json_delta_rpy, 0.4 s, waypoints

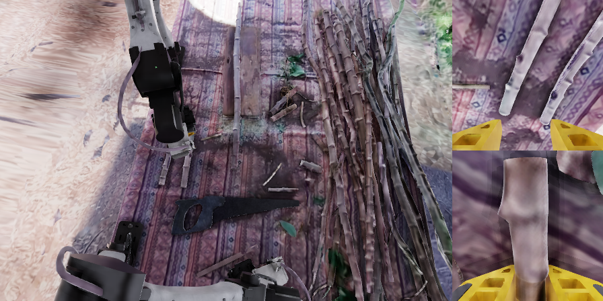R 339 -334 20, 7 6 -100, 48 -87 -2, 18. L 111 15 117, 3 -8 -100, -90 -44 0, 35. Camera 274 -247 729, -4 35 -93, 99 12 0

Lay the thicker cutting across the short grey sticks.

{"right": {"position": {"x": -3.2, "y": -0.8, "z": 66.5}, "rotation": {"roll": -0.4, "pitch": 0.0, "yaw": -1.0}, "grip": 0.01}, "left": {"position": {"x": 56.2, "y": 46.5, "z": 10.4}, "rotation": {"roll": -0.8, "pitch": -0.4, "yaw": 20.3}}}
